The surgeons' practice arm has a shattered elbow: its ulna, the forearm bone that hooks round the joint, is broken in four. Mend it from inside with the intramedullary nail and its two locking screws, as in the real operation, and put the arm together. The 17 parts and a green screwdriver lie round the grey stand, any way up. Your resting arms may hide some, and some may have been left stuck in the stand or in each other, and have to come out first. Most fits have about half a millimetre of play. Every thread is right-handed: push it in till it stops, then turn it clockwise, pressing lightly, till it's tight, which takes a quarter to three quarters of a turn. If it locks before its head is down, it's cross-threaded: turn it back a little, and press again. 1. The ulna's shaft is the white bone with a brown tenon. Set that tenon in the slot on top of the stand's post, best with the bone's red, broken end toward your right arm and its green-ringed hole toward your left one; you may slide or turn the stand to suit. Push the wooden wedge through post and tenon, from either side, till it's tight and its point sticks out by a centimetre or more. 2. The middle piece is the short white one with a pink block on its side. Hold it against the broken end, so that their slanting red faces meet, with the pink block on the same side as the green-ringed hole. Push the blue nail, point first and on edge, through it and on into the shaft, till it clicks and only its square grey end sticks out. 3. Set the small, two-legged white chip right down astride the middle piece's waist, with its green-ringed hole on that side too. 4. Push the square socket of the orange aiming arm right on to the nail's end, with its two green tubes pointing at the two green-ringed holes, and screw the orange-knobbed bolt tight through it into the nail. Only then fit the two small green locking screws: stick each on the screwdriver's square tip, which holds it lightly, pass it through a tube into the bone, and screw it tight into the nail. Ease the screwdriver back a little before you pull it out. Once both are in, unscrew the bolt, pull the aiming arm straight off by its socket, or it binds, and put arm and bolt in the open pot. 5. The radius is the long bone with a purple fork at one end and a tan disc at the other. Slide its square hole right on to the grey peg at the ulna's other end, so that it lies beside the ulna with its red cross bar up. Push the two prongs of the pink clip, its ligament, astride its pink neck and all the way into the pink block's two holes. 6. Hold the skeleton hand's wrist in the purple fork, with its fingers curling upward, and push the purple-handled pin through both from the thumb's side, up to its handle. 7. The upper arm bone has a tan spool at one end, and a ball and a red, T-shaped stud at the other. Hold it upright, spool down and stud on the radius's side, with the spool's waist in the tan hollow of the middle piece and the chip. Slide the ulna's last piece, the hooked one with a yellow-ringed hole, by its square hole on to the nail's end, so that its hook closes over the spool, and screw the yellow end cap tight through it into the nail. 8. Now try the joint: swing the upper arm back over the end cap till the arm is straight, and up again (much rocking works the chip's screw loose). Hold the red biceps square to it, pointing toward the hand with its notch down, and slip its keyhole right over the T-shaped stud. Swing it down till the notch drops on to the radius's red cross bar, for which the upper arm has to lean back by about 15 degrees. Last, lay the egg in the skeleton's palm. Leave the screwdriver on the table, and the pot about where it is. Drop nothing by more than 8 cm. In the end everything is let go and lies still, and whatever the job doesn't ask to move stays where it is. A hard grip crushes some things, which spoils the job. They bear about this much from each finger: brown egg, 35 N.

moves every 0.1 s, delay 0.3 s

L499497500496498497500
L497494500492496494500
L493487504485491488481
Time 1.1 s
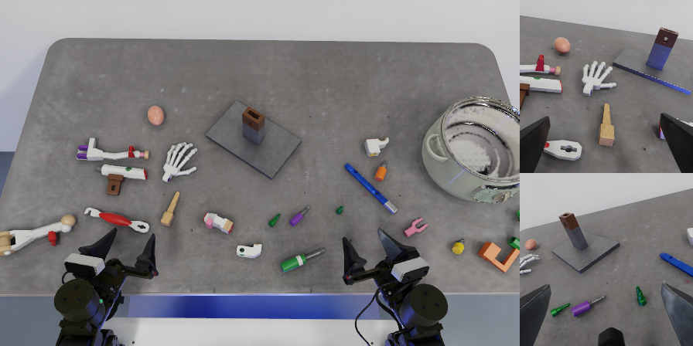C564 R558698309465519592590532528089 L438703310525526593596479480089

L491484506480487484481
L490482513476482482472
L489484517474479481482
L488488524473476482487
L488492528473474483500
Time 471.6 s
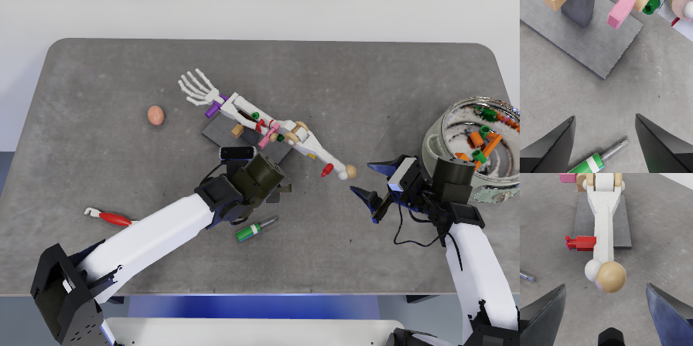C564 R558690338434551556564497577063 L499695335512583554599485501048

L440517488493466497500
L441521491491467499500
L441523493490468499500
L443525491488469499500
L443525488488469499500
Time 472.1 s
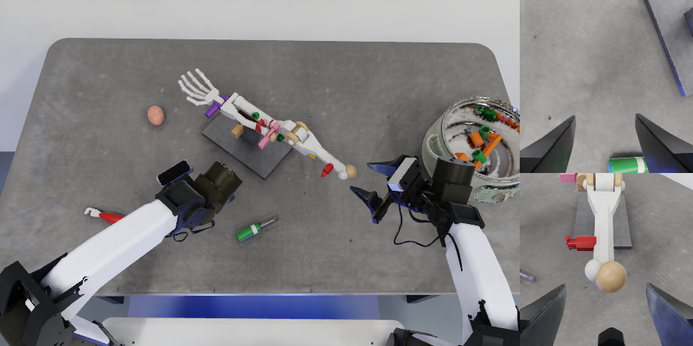C564 R558690338434551556564497577063 L472702329492590544582481554048

L448522484488470500500
L452521481488472500500
L464515482491478500500
L475511485493484500500
L488505491496491500500
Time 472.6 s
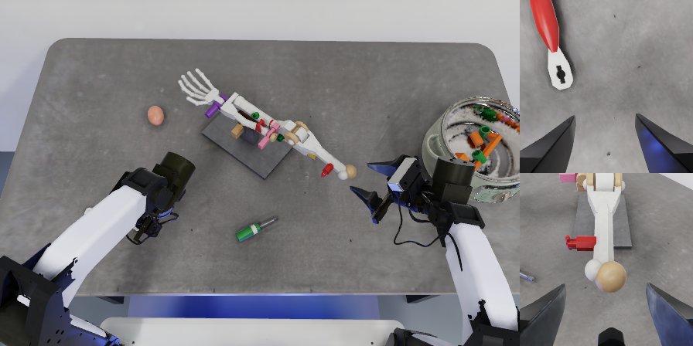C564 R558690338434551556564497577063 L446712325478595520545492589048

L494502495498496501500
L497501496
L498500496
L498500497
L498500497
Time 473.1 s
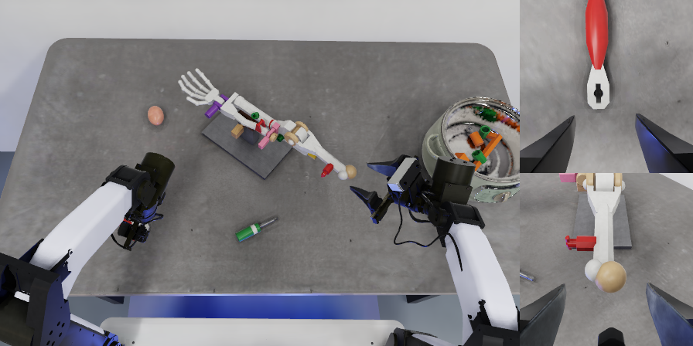C564 R558690338434551556564497577063 L438716322476597509528498596048

L498500498
L498500499
hold
hold
hold
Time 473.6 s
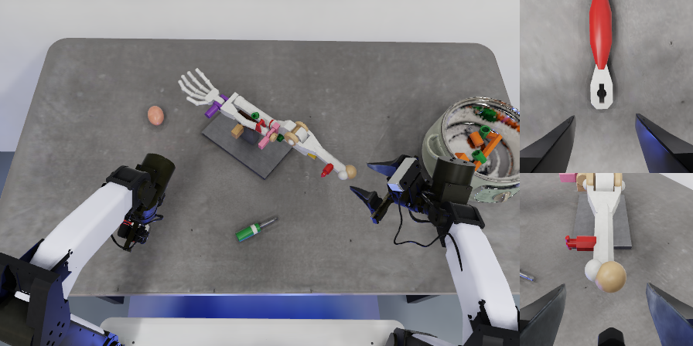C564 R558690338434551556564497577063 L438716321475597508528499596048

hold
R497502502 L498505500
R495504505 L497510501
R491508508 L496517503
R490509509 L496519504
R491508509 L496518504
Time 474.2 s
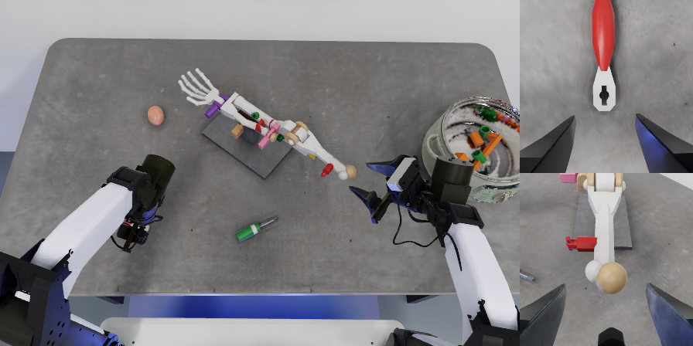C564 R557690339434551556563497577063 L437717321475596508528500596048

R495504506 L498511505
R496503505 L498509505
R496503505 L498509503
R495504505 L497509502
R496504504 L498508503
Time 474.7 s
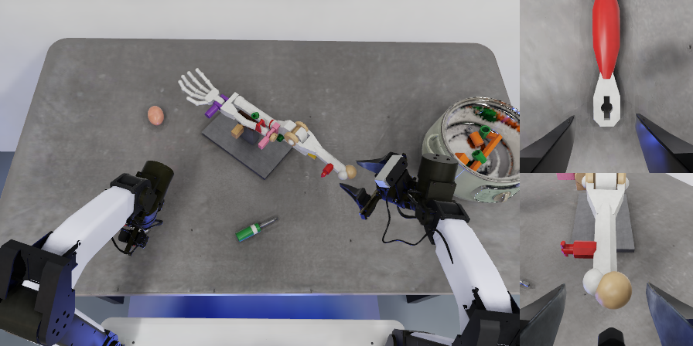C564 R553693342434551556563497577063 L436724321474596507527500596048

R496503504 L498508503
R498502503 L499505503
R498502502 L499504503
R498503503 L499505502
R498502502500499500460 L500504502500501499460
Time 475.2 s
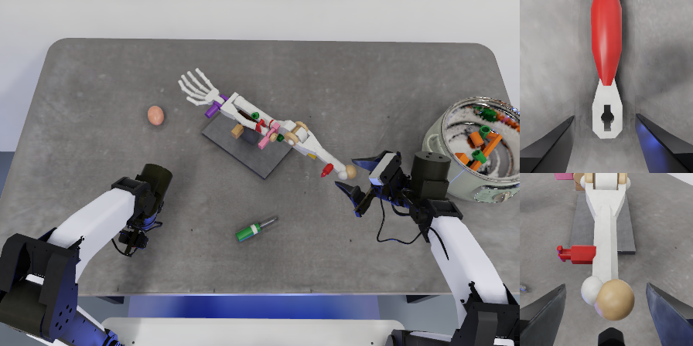C564 R551695343434551556563497577063 L434728321474596508527500596048

R499501501500500500460 L500502502500501499460
R500500501501500500460 L501501502500501499465
R500499501501500500460 L501500502500501499477
R500499501501500500460 L501500502500501499477
R500499501501500500460 L501500502500500499477
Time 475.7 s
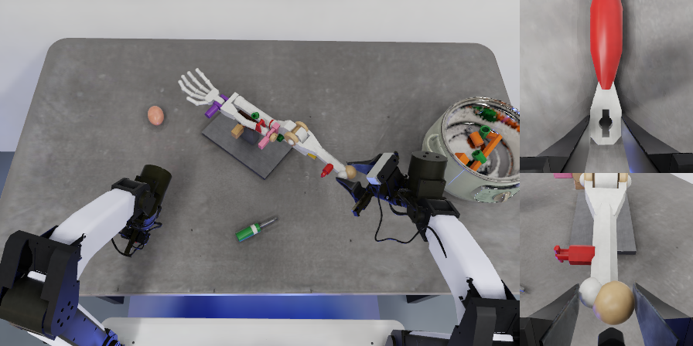C564 R551696344434551556563497577041 L434729321474596507528500596024

L502500501
L502500501
hold
hold
hold
